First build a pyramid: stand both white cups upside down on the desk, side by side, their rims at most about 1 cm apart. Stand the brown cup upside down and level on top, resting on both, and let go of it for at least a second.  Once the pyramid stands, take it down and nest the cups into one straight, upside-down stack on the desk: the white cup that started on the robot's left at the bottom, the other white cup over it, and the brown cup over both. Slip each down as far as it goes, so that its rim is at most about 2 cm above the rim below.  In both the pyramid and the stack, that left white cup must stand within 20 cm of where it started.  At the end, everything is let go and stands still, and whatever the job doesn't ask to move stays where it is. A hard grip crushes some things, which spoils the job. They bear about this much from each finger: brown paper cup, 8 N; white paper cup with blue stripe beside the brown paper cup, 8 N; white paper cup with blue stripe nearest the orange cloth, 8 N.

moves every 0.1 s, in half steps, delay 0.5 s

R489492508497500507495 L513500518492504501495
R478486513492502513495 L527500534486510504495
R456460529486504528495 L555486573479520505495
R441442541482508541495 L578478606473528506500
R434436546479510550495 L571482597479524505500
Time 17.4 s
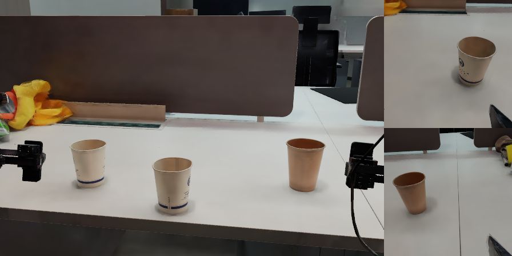C517 R575551384510515598599506489088 L430555408511527596599500488088

R432442547477512552495 L553494569486518504500
R450462534480510541495 L527504532492510503500
R467476521486508528500 L512502512
R487490508492506515500 L505494503
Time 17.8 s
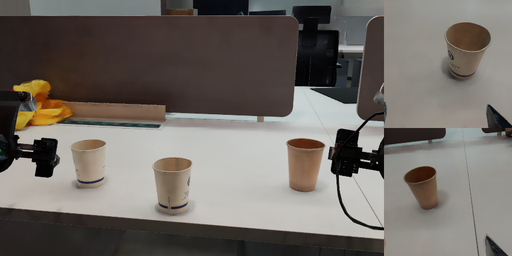C517 R568548387506526596598515490082 L437558416518545587598501479082

R496496501497504507500 L503492504
L503492504
R502496500 L505492503
R502494502 L505492503
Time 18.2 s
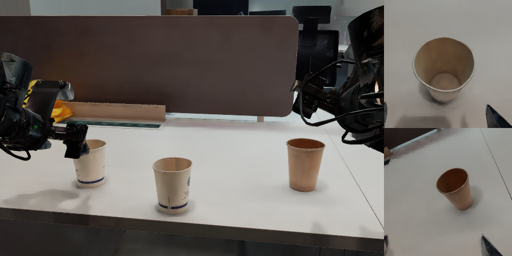C517 R555538396501541591589541480075 L445559427525555580595500470081

R502494502 L503492504
L502492502
L502492502
L503492504
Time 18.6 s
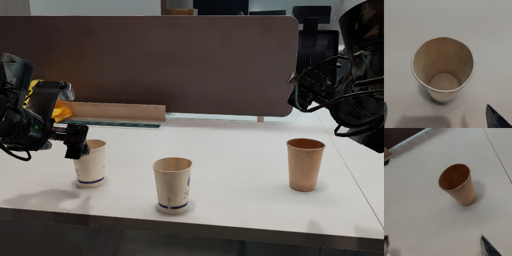C517 R554538396501543590588543479074 L445559427525555580595500469081

L503492504
L502492502
L501492504
L501492504
L502492502
L502492502
L503492504
L503492504
L502492502
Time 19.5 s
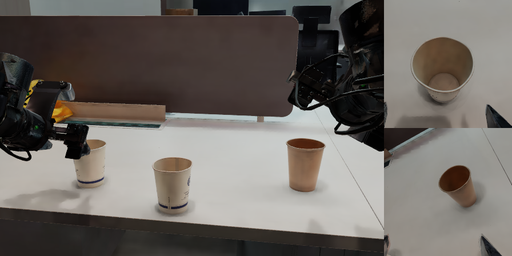C517 R555537396501543590588543478074 L445559427526555580595500469081

L502492502
L503492504
L503492504
L502492502
L502492502
L501492504
L501494504
L505498509
L511504517
L517518532504500499495
L521530543504500497495
L520530552506498497495
L518524554508498499495
L518516554508498499495
L516512550506500499495
L512504537506500499500
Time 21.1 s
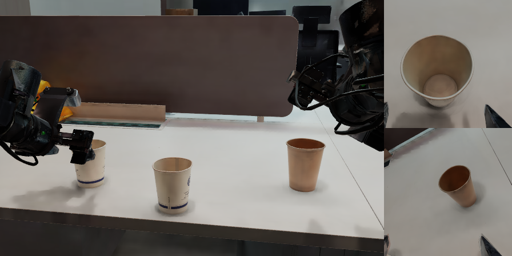C517 R555537396501543590588543478074 L448564431527556578595500468078

L508500525
L506496513504500499495
L503494508504500499495
L503492504504500499495
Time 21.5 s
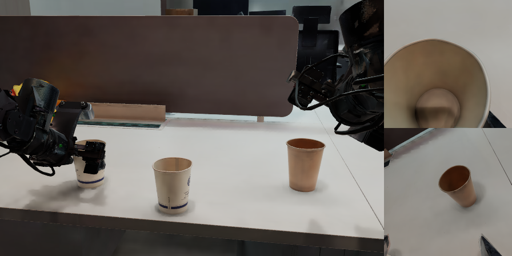C517 R555537396501543590588543478074 L451571439527556578595500468071

L503492504504500499495
L500494502502498500495
L500494502502498500495
L500496502502500500495
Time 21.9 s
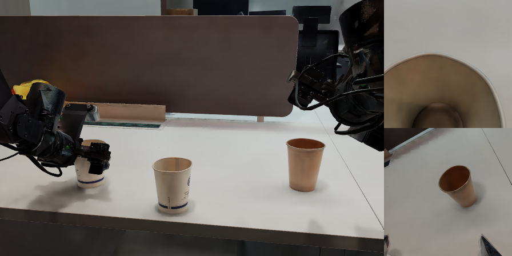C517 R555537396501543590588543478074 L452572443527555579595500468065

L500496502502500500495
R498488500 L502480502502500500509
R498476500 L500468502
R485448508494500511500 L504432499501498496500
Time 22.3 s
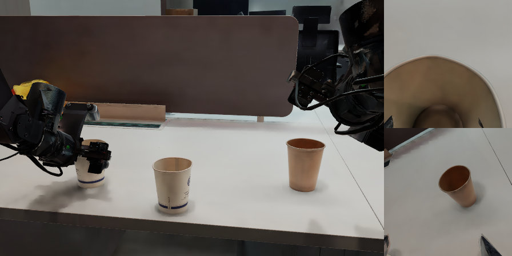C517 R555537396501543590588543478074 L452572443527554579595500468062

R472430514487502522500 L508408497499498492500
R445438526476502542500 L525390492494498473500
R428460535464502556500 L542392486489496455500
R417490539457502565500 L560390479485496438500
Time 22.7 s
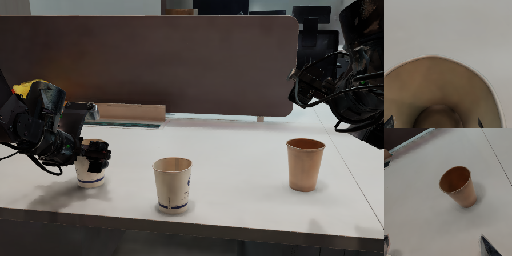C517 R555534396502542591588543478074 L452570443527554580595500468062

R415504539458504569500 L567386478483494428500
R413508539458506569500 L571396477483492424500
R411504542460506569500 L572408479482492422500
R411500544460506569500 L570438481482492422500
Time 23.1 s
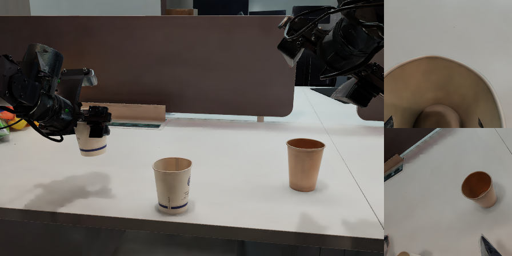C517 R548522401495550586578556472074 L455552444531551580595490470062

R413498543460504571500 L569454486486492419500
R411496544460504571500 L569472488486490419500
R411492544462504570500 L567482488486490419500
R425490538468504559500 L561478489488488421500
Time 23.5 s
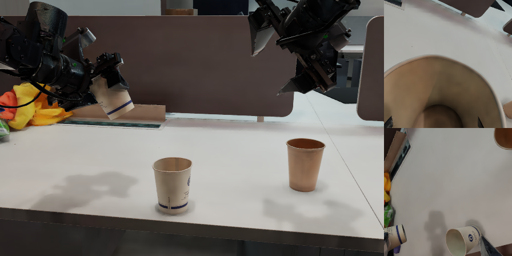C517 R532521411473564572549573453074 L467532440548541578582448477062

R440488529475502548500 L555474492491488425500
R464488516486502530500 L538472496495490442500
R481490505494500515500 L524476496498494458500
R492492499499498506500 L508480499500496476500
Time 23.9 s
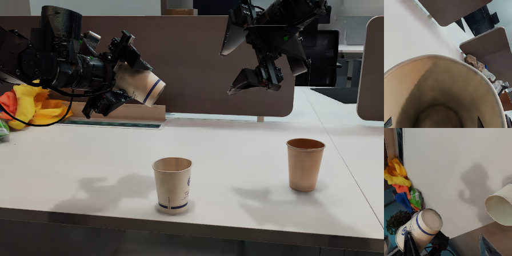C517 R516522420448564557514572432074 L480527437560523576548413488062

R493496497 L502486500500496490500
R495496497 L498490500
R495496497 L498494500
R495496497 L498492500
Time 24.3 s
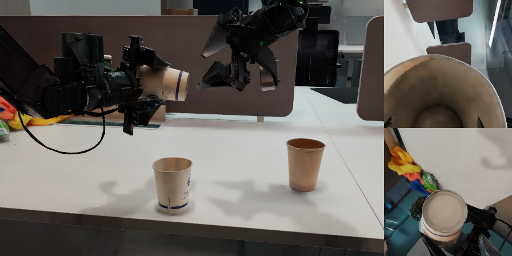C517 R508521426435557550494563422074 L489527435562505579512401497062

R496496499 L498492500
R496496499 L498494500
R495498497 L498492500
R495498497 L500492500
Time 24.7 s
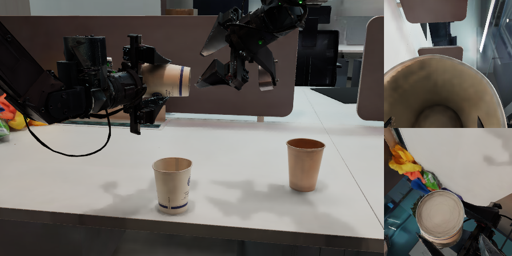C517 R507521426434556550494562422074 L490526435560501580506400497062

R495498497 L500492500
R495498497 L498492500
R495498497 L498492500
R495498497 L498492500
R497498496 L498492500
L500494500
L500494500
L500494500
L500494498
L500494500
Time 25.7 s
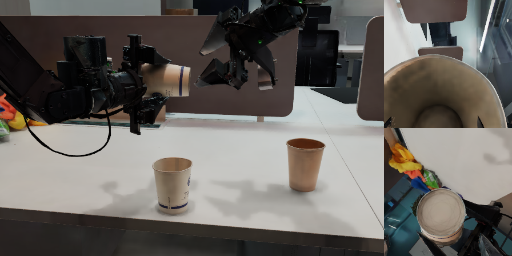C517 R507521426433555550494562422074 L490526435560501580506400497062

L500494500
L500496500
L500496500
L500496500
L500496500
L500496500
L500496500
R495506505 L500496500
R489510508500502500500
R476522518500504498495
R468534527498506498495
R464536532498504498495
R465528536500504500495
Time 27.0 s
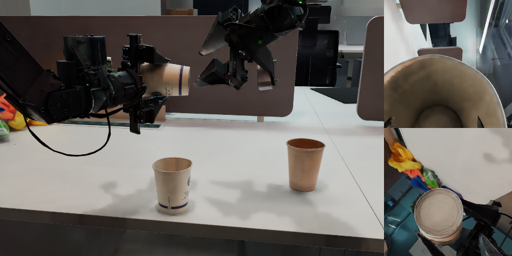C517 R506520426433555549494562422074 L489525435560501580505400497062

R474518530
R483512521
R494504513500504500495
R500500510500502500495
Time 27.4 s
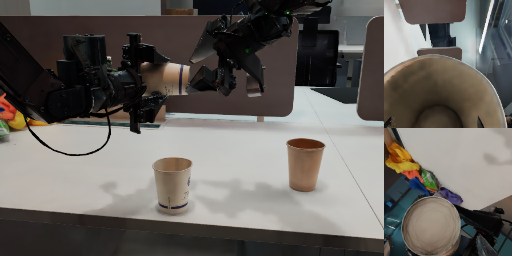C517 R501525428433556549494562422070 L489525435560501580505400497062

R501500508500502500495
R503504506500502500495
R503504506500502500495
R503504506498502498495
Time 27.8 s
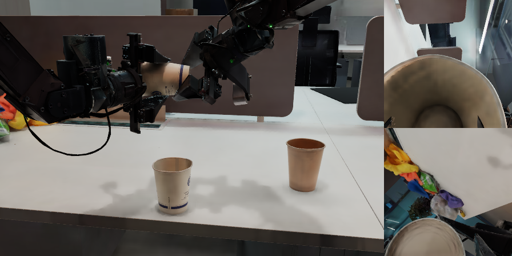C517 R497529432434556550494562422065 L489525435560501580505400497062

R503504504498502498495
R503504504498502498495
R503506504498502498495
R503506504498502498509
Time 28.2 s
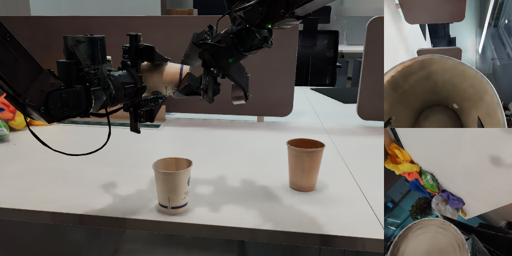C517 R496528432433555550493563422057 L489525435560501580505400497062

R503506504 L500500500500502500526
R503504504 L500500498500502500526
R503504504 L499502490500500500515
L494504485
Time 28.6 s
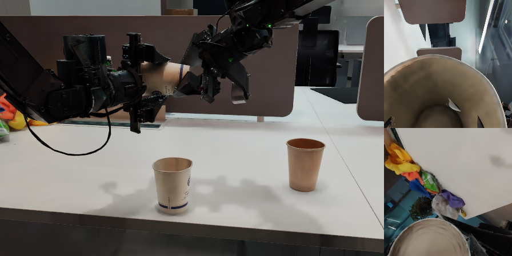C517 R496528432433555550493562422055 L489525435560501580505400497062

L480508450
L468512420
R498500502503498495500 L460512419498500502495
R494500503507494493500 L453516432495496505495
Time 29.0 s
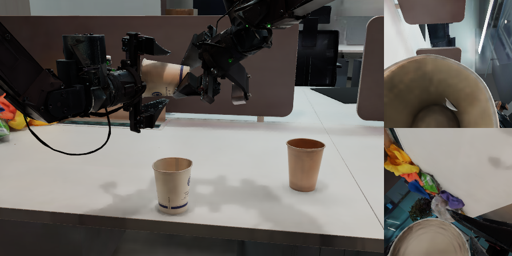C517 R496529432434556550494562422056 L489524435560500580505400497086

R482500503521480477500 L425518461492492511500
R470502500531468463500 L400520483488488516500
R464504499538460454500 L380526494485486520500
R464506499541458449500 L373532491481488523500
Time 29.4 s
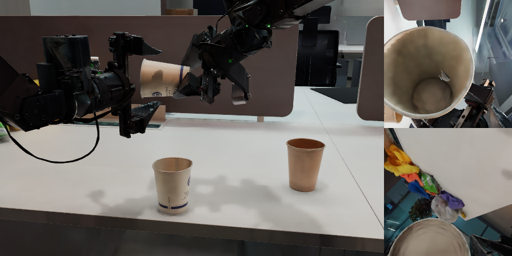C517 R496529433434556550494562422056 L484524422561498579503400495085

R466508501543456447500 L369536489478488526500
R465506499545454447500 L371536487477488524500
R466506501544454445500 L389530488479492519500
R464506501544454445500 L407524488482496515500
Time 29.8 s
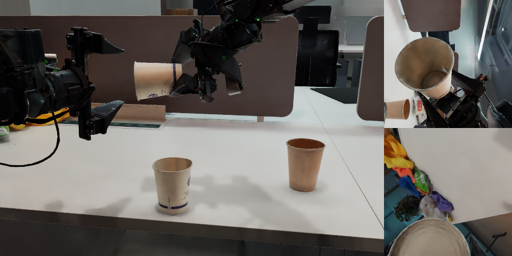C517 R492528434436559549514572432056 L468522417554501584506400498083

R466506501544454445500 L448518490487500508500
R468506501542456445500 L480512491493504505500
R468508501542456445500 L497510496494506503500
R466512501542456445500 L500506498
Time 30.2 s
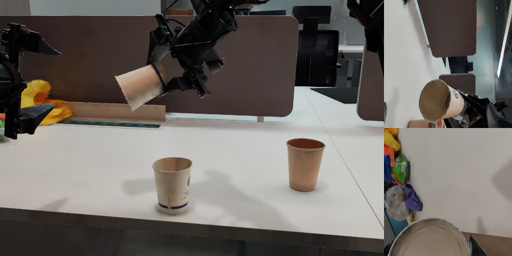C517 R485528434442565549553576461056 L441523416541515590518402508083

R466538503544454445500 L504506499
R466560505544454445500 L504506499
R465584509543456449500 L502506500
R465598509542460453500 L500506500
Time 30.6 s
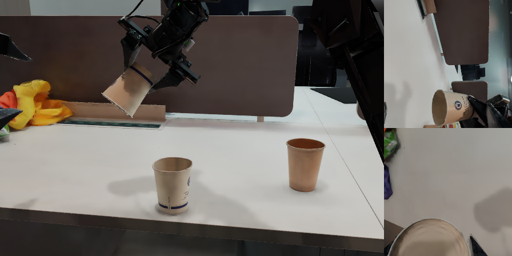C517 R477528435450569552581558500056 L430525415538522590523404514083

R473598510531470467500 L500506500
R479590511523480478500 L502506500
R490562512515490492500 L502506500
R495538509510496499500 L500506500
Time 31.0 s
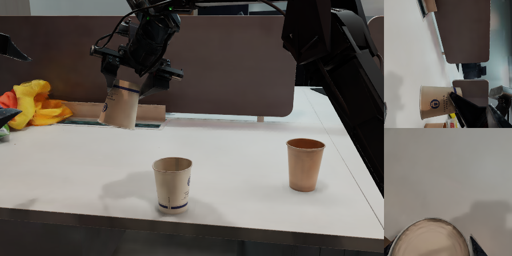C517 R470536435458571556590524537056 L430525415538522590523404514083

R495512505 L500506500
R497500505 L502506500
L502506500
L502506500
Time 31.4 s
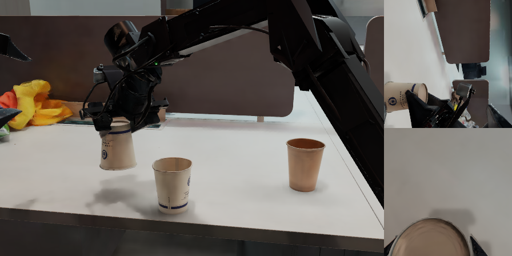C517 R466556436461570560583499555056 L430525415538522590523404514083

L500506500
L500506500
L502506500
L502506500
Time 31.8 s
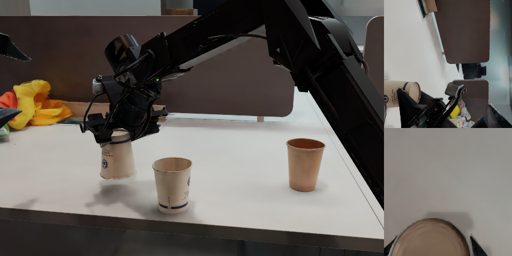C517 R465559437460568561583497556056 L430525415538522590523404514083

L502506500
L502506500
L502506500
L502506500
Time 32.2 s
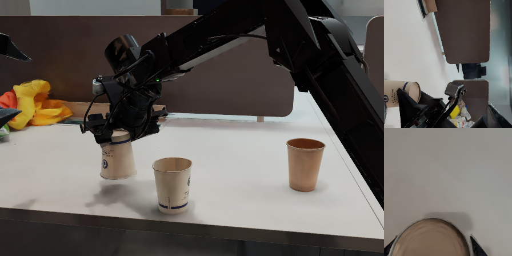C517 R465560437460568562583497556056 L430525415538522590523404514083

L500506500
L500506500
L500506500
L500506500
L502506500
L502506500
L502506500
L502506500
L502506500
L500506500
L500506500
L502506500
L502506500
R500502498 L500506500
R498506498498500502500 L500506500
R496516499497500505500 L502506500
R494524499497500505500 L502506500
R494534501 L502506500
R496540501 L500506500
R498534500 L500506500
R498522500 L502506500
R498508502 L502506500
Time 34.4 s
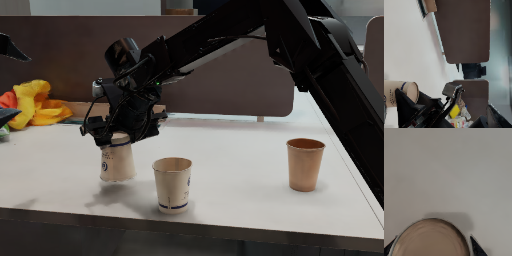C517 R465561436460568562582498557056 L430525415538522590523404514083

R498506502 L502506500
R500506500496500503518 L500506500
R500506500496500503518 L500506500
R500506500498500502510 L502506500
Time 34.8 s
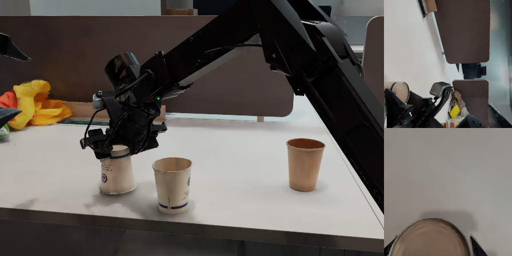C517 R465567436460568561582498557056 L430525415538522590523404514083

R500506500 L502506500
R500504500 L500506500
L500506500
L502506500
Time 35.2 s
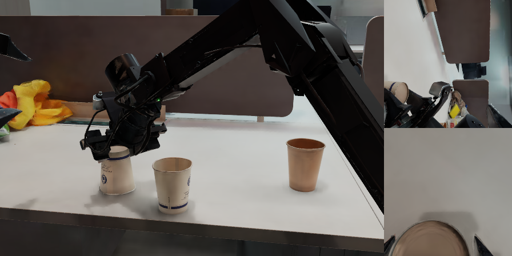C517 R464567436459568561582499557067 L430525415538522590523404514083

R503492493 L502506500
R508482489 L502506500
R517456477498500500509 L502506500
R522434468498500502509 L502506500
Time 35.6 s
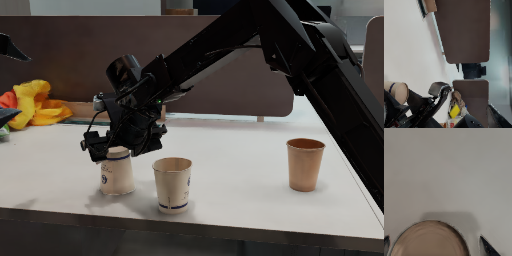C517 R465568436459568561582499557073 L430525415538522590523404514083

R523438466500500502505 L500506500
R524454468 L500506500
R549472452504502501500 L500504500
R575478436511504504500
R590478426518506510500 L502504500
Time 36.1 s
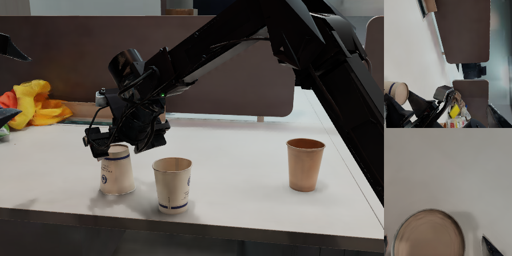C517 R467563434459568561582499557079 L430525415538522590523404514083

R596478423522506513500 L502504500
R598492423522504513500 L500504500
R592500426522504511500 L500504500
R565510450517504508500 L502504500
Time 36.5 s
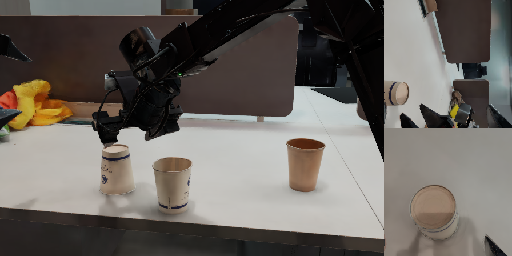C517 R475556425459567562582499557081 L430525415538523589523404515083

R540516472513502506500 L502504500
R517516489509500505500 L502504500
R506510499
R499500504
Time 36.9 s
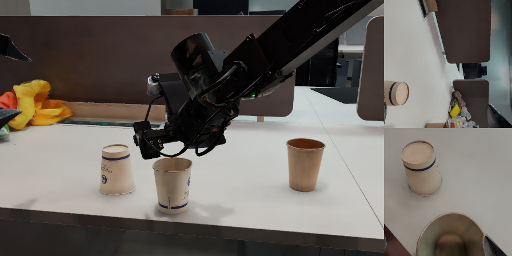C517 R494555408457557570584498554081 L430525415538523589523404515083

hold
R500504502
R500506502
R500506500
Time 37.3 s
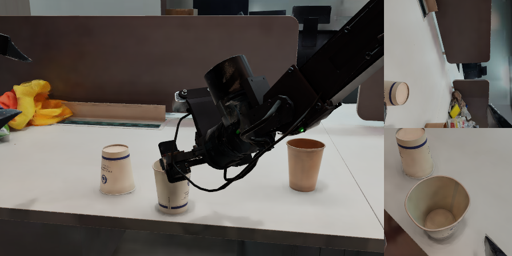C517 R502558402456551574585497553081 L430525415538523589523404515083

hold
hold
hold
hold
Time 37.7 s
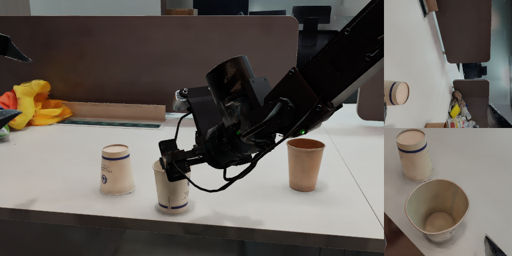C517 R502558402455549575585497553081 L430526415539523589523404515083

R499506504
R495512507
R487528518500500500495
R480538527500500500495
R473538536500500500495
R470530543503500504495
R470524543503500504495
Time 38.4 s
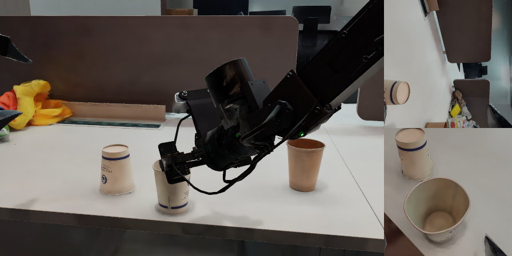C517 R502559402456550574585497553081 L430526415539524589523404515083

R471520539503498504495
R480510529
R485504518
R492498511502500502495
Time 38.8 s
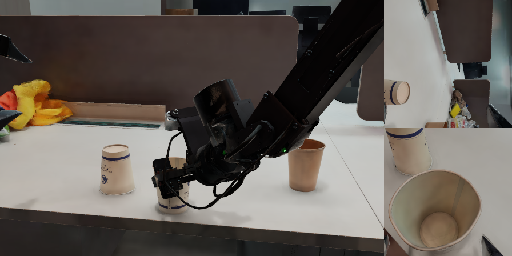C517 R498567407457552574585496552075 L430526415539524589523404515083

R495496505500500500495
R496496503500500500495
R498498500500500500495
R500500500500500500495
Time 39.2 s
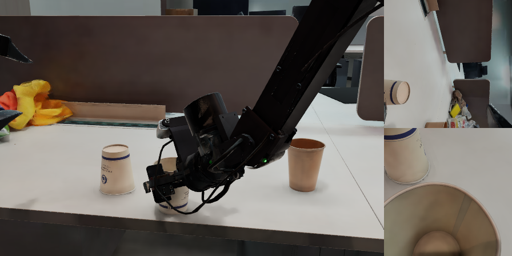C517 R494572414456551574585497552070 L430526415539524589523404515083

R500500500500500500495
R500500500500500500495
R500500500500500500495
R500484500500500500509
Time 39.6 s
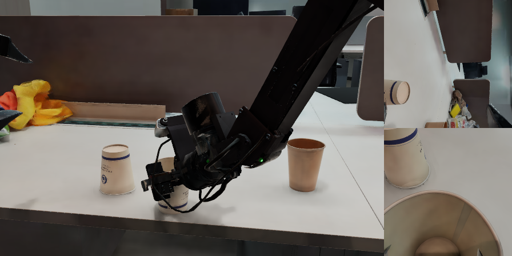C517 R494572415456550575585497552064 L430526415539524589523404515083

R500468500
R502430502499502504500
R505398503500504510500
R516380510497510531500 L500496500500500500495
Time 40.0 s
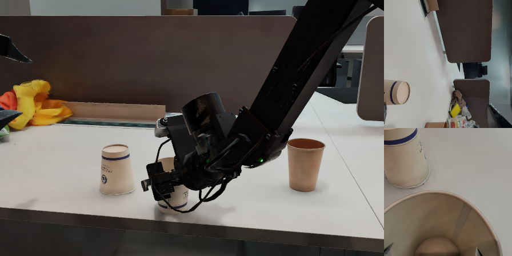C517 R494572415456550575585497552063 L430526415539524589523404515083

R524382513491516550500 L502490500500500498495
R533382517487524565500 L527478506489508494495
R534376521487526573500 L554472512478514489495
R532394522487526577500 L592478521459522480500
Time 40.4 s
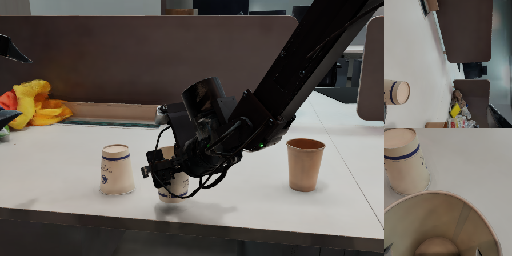C517 R494563415456549575585498552063 L430526415539524589523404515083

R532414524488526579500 L618488529444528474500
R532450526488526581500 L632500531437532473500
R534472525490526582500 L636504530437534471500
R534484525490526582500 L638502528437536469500
